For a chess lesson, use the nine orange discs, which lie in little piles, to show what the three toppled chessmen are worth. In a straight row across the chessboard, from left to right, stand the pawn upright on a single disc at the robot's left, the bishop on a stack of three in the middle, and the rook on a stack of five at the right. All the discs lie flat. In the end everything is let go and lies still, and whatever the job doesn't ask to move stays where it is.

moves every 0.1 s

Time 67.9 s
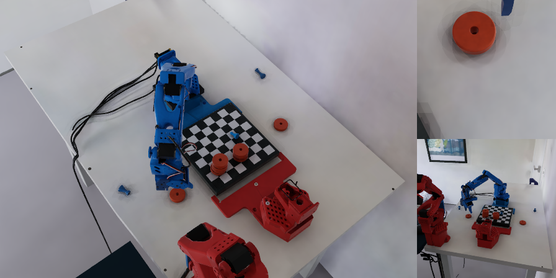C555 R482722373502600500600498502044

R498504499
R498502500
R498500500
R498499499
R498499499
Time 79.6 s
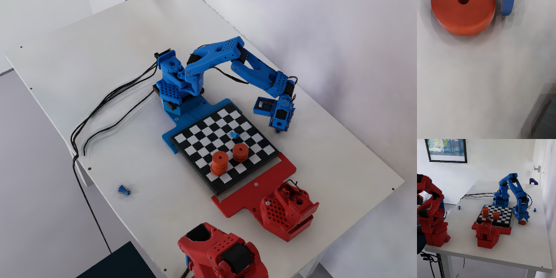C555 R546730421499600500539500592043

hold
hold
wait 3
R501499500500500500493
R500500500500500500493
R500500500500500500487
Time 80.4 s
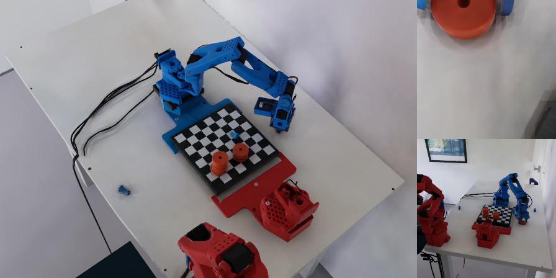C555 R547730421500600500539500592036

R499501500500500501487
R499500500500500500487
R499500500500500500487
R501499500500500500493
R500500500500500500493
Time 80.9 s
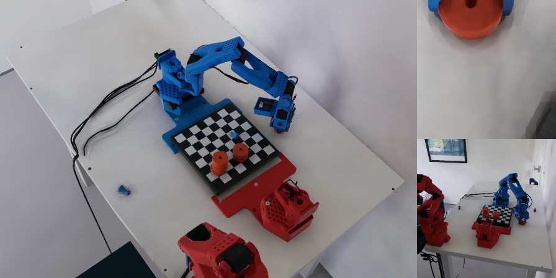C555 R547730421500600500539500592032

R500493500500500500493
R500485500
R495475492500503500490
R489469485500506501490
R483476479500509500490
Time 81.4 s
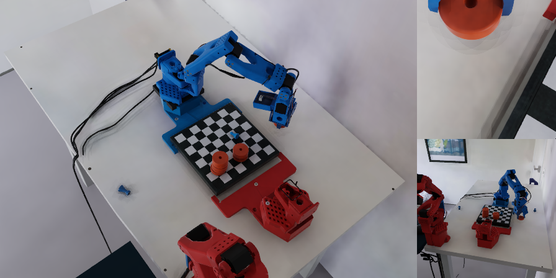C555 R544720417501600500545500589032

R479485477500510500490
R480489479500509501490
R483494483500507500490
R484499487500506500490
R486500489500506500490
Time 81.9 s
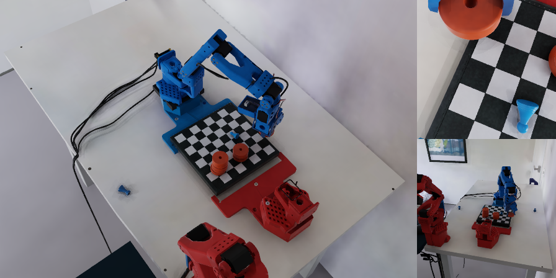C555 R535716408498600501558500582032

R490499491500505500490
R492499493500503500490
R495499495
R497502497
R498505498499501499490
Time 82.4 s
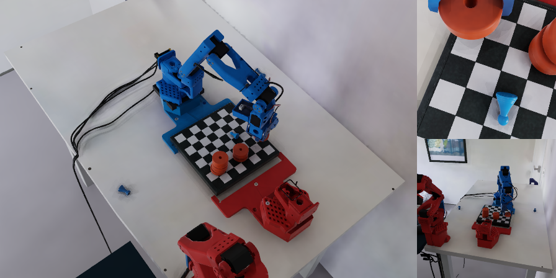C555 R532717405499600501561500579032

R498507498
R498507499
R498506498
R498504499
hold
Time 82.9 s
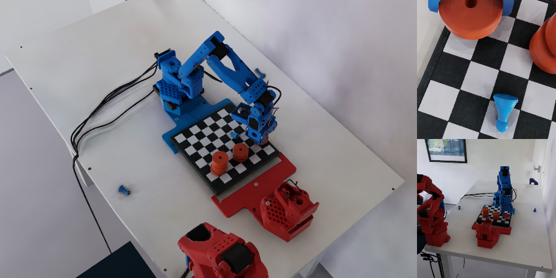C555 R532719405500600500562500578032

hold
hold
R500504499
R501506498501501501490
R501506498
R501505498
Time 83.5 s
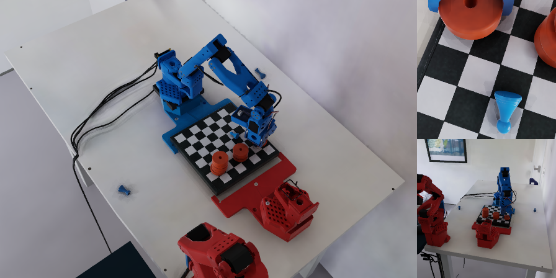C555 R531722405498600502562500579032

R501506498
R501504498
hold
hold
hold
hold
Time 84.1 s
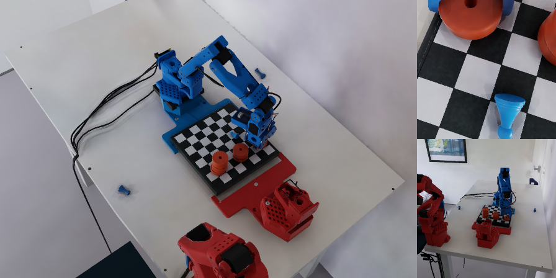C555 R532723405499600501562500578032

hold
hold
hold
R500500500500500500514
R499501500500500500512
R499500499500500500509
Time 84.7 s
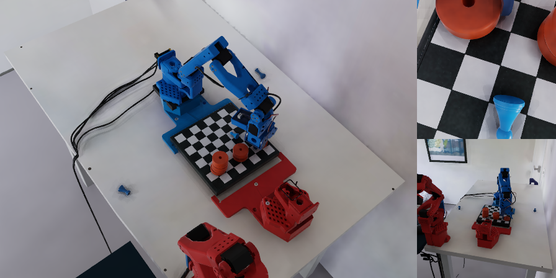C555 R532723404499600501562500578041

R499499499
R499494499
R500488500
R494483504497500496500
R489479507493501493500
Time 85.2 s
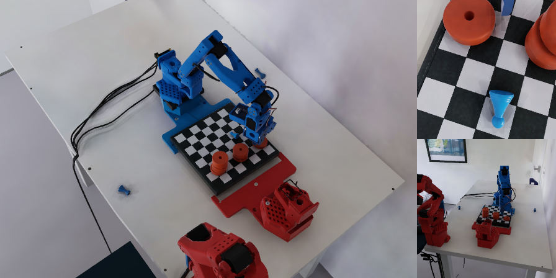C555 R530718405503600498563500578042

R482486512492503491500
R479489515490503489500
R477492516491503489500
R480494513491504490500
R487497510495503493500
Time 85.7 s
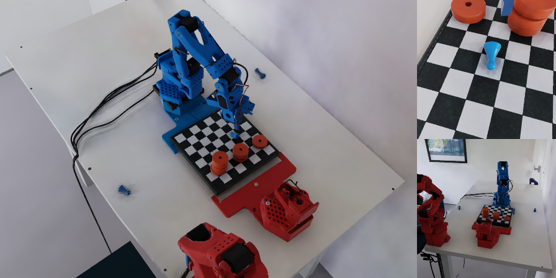C555 R520713411521596481566500575042

R490499508495502494500
R490499508495502494500
R490501507496502495500
R492500505496502495500
R495500504498501498500
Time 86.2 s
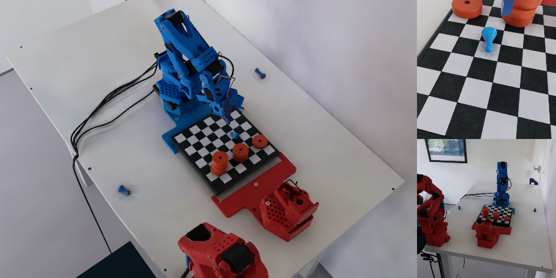C555 R516713415529592473568499573042

R498503502499500499500
R497506502499500499500
R497507502499501498500
R498507502
R498505502
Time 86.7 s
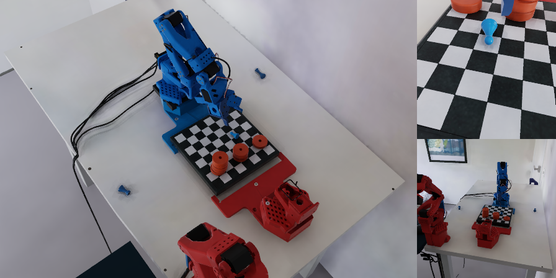C555 R515715415532590471569499573042

R498502501
hold
hold
hold
hold
hold
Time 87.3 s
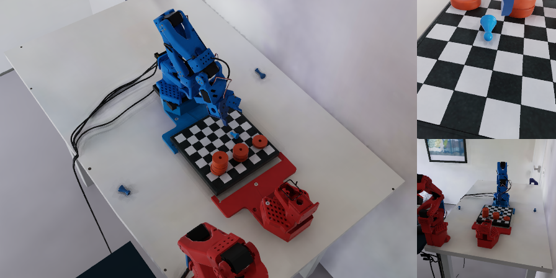C555 R514715415532590471569499572042

hold
R503506498500499500493
R506510496499499499493
R504508497500499500487
R505506497500498500487
R506506497499498500487
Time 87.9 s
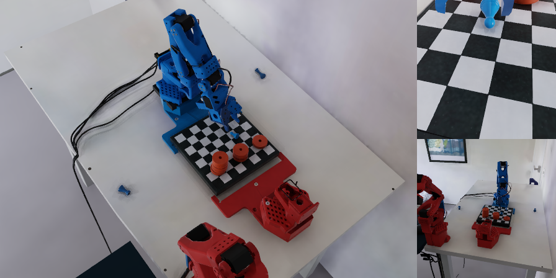C555 R516720414531591471569499572026

R505505497500499500488
R504504497500499500492
R504504498
R504505498
R505506498
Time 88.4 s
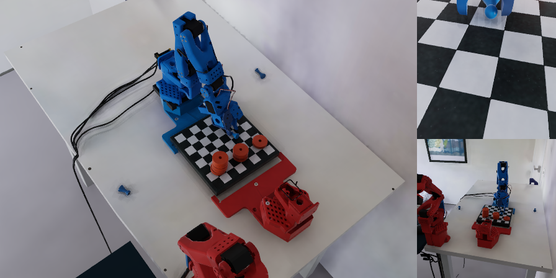C555 R517723413531591472569499572017

R504503499
R502500500
hold
hold
R502499500
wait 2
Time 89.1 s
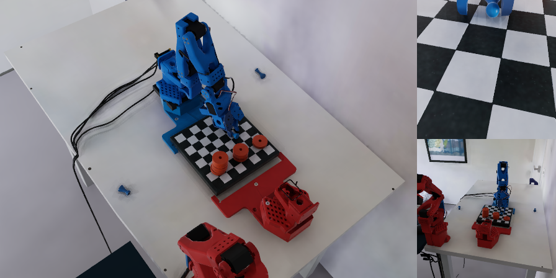C555 R518723413532591472569499573017

hold
hold
R500500500500500499495
R501500500500500499495
R501500500500500500494
R500500500500500500495
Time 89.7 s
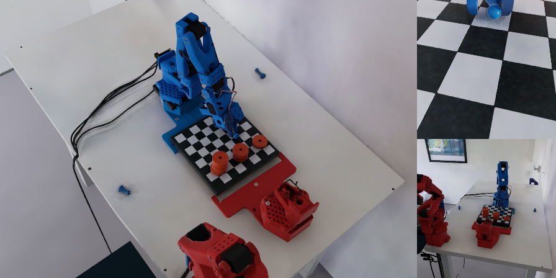C555 R518723413532590471568499573011

R499500500500500500495
R499500500500500500495
R500500500500500500495
hold
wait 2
R500494500500500500506
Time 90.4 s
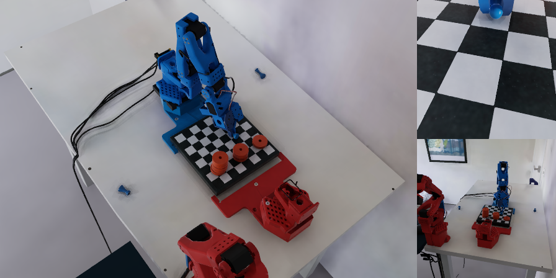C555 R518722413532590471568499573005

R500488500
R500485499
R500485499
R500492500
R501497499
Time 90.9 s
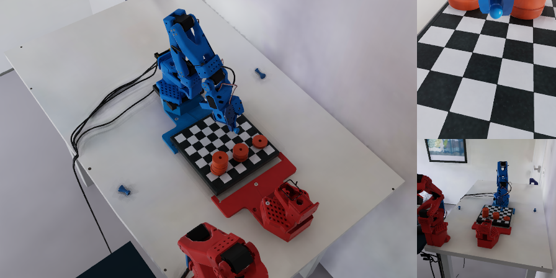C555 R518717413532590471568499573005

hold
hold
R501499500507521493500
R501499499515542486500
R500500500517546484500
R500500501517546484500
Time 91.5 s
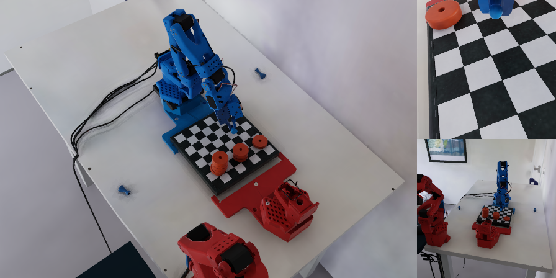C555 R518717412533590471593475528005

R499501501518546485500
R500500501518546485500
R500501502518546485500
R500501501518546484500
R499501501518546485500
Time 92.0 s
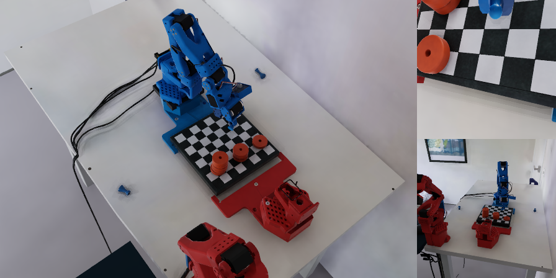C555 R518717412533590472556458429005

R499501501518545485500
R500501501518545485500
R500501501519546485500
R500500501518546485500
R500500501519546486500
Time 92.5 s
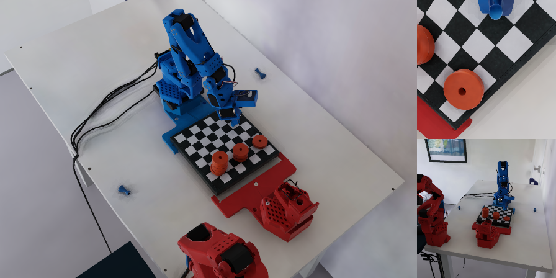C555 R518717413534590473465485408005

R503499499507523490500
R505498497495500494500
R506497495493499492500
R506497494493503489500
R507497494493504487500
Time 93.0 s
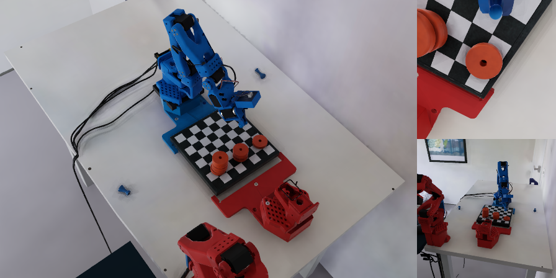C555 R522714410548579462452488413005

R507497494494505486500
R507498493494505486500
R507498493494504486500
R507498494494504485500
R507499494495504485500
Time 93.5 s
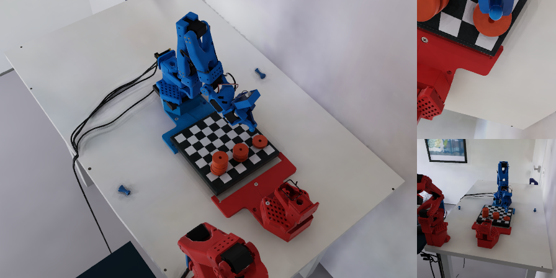C555 R526712406565557449443493418005

R507500494495503486500
R507499493494503485500
R504500495496502491500
R503502497497501493500
R504502496495502489500
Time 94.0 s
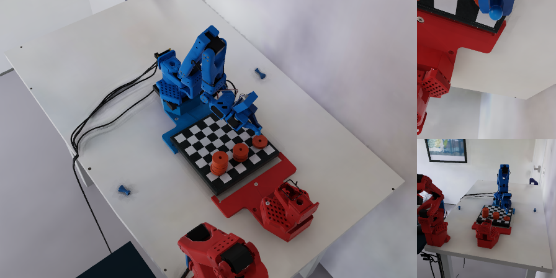C555 R529712404573537443439498421005

R503503496496502491500
R502504497497501494500
R501506498497501494500
R500504499498501496500
hold
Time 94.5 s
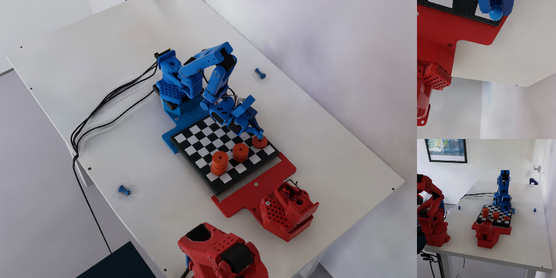C555 R530714403576527441438500421005

hold
hold
hold
R500503499
R499506499
R499506500
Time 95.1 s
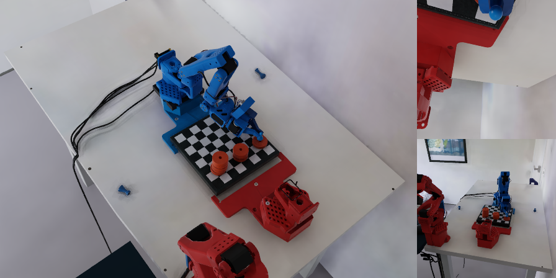C555 R530716403576527440438500422005

R500505500
R500506499
R500505499501500501500
R499502500
hold
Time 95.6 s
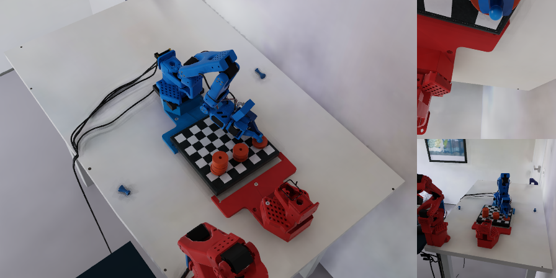C555 R530718402575528440438500422005

hold
hold
R500501500500500500514
R500501501501500500512
R501500501501500499508
hold
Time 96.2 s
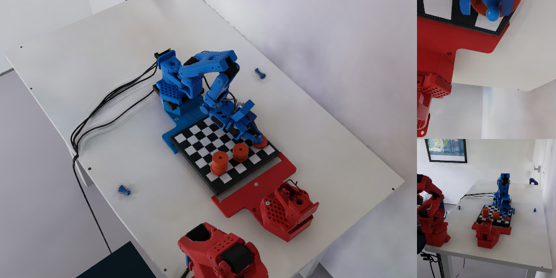C555 R530718403575528440438501422015

R496498506502499502500
R492496510504499504500
R492488510506499506500
R493481509508498510500
R501486514509494512500
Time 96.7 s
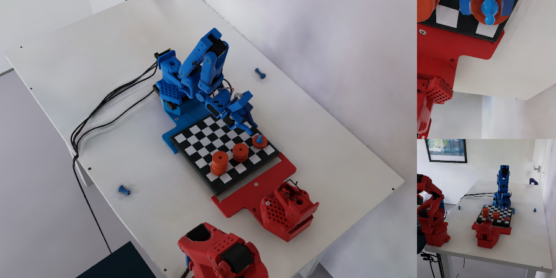C555 R527713406572543445439502421016

R509492517509490512500
R513496520507487511500
R514499521506486510500
R513501522506486511500
R513500523504486510500
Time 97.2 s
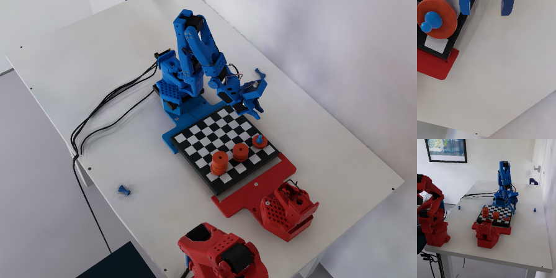C555 R532713417568566469458501409016

R512500524504485510500
R511500524503486510500
R510500525503485510500
R509501525502486511500
R507501525502485511500
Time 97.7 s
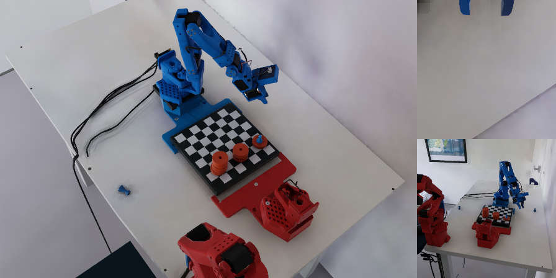C555 R537713430559580490483500402016

R506501526501485511500
R504502527501485512500
R502501527500485512500
R500502526499485512500
R500502526499486512500
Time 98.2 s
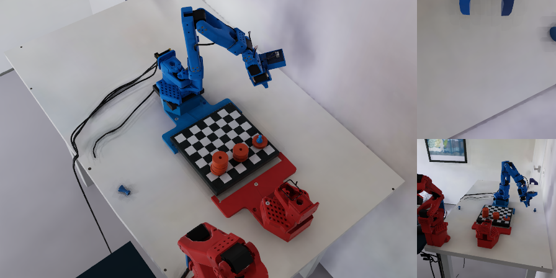C555 R538715444539592503508500400016

R498502527498486512500
R497501526498485512500
R495501526497485512500
R494502526497485511500
R493502524496485511500
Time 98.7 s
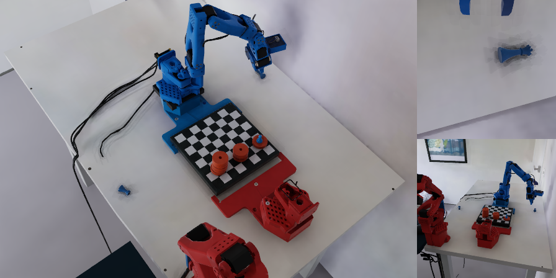C555 R535716457516599505533500406016

R493501523496486511500
R494501518497489508500
R495501513498492505500
R497500507498476502500
R499500503498460500500
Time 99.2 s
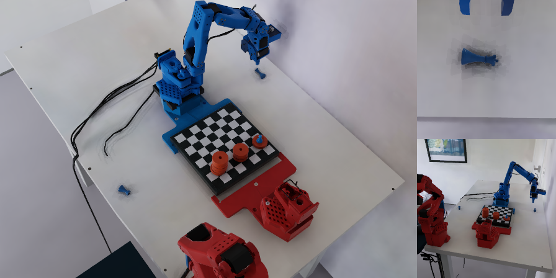C555 R533716464505600502563498422016

R499500501498457500500
R499500501498457500500
R499500500498458499500
R498501500498458500500
R499500501498458499500
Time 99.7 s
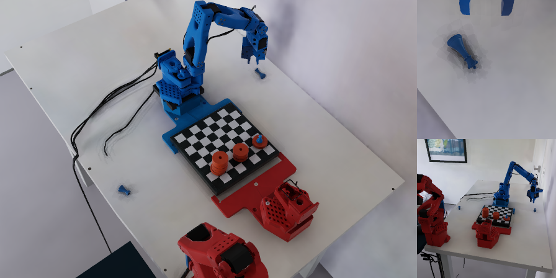C555 R532717464504600501600496494016

R499500501498458499500
R499499500498458499500
R499500500498458500500
R505504503499478500500
R509507506
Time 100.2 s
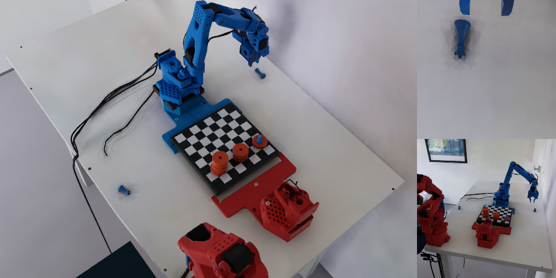C555 R533717465503600501585497553016

R508507507500501500500
R505504504
R505503504
R505503505
R505503505
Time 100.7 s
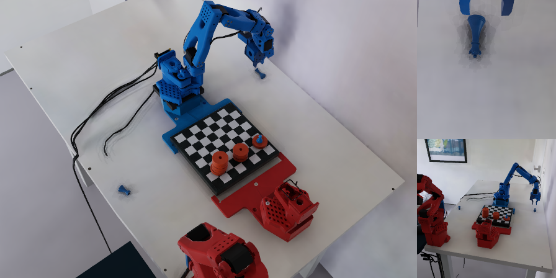C555 R536720466503600501586496551016

R505504505
R504504505
R504503505
R502502504
R500501502
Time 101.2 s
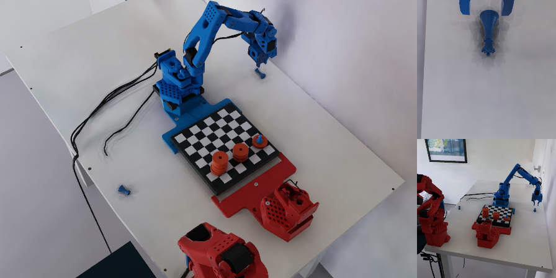C555 R538721468504600502586496551016

R499500502
R499500502
hold
R499500502
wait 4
R501507500
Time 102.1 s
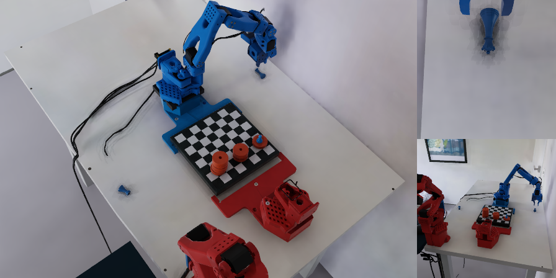C555 R538722468504600501586496551016

R502513500
R501510500
R502508501
R502508501
R501508500
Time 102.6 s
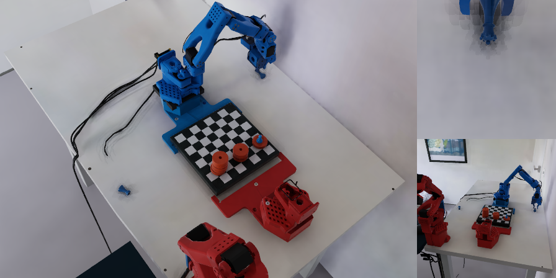C555 R538727468503600501586497551016

R502506501
R502506501
R502507500
R501507501
R501504501
